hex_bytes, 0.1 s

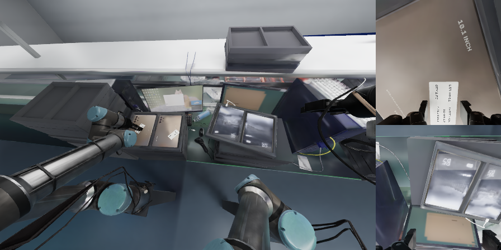R 428 354 254, 6 87 48, -99 -1 13, 88. L -416 668 415, 16 94 30, -88 0 47, 47. Camera 1033, -7 85 53, 100 9 0

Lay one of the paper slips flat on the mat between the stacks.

800800800800800800000800800800800800800787
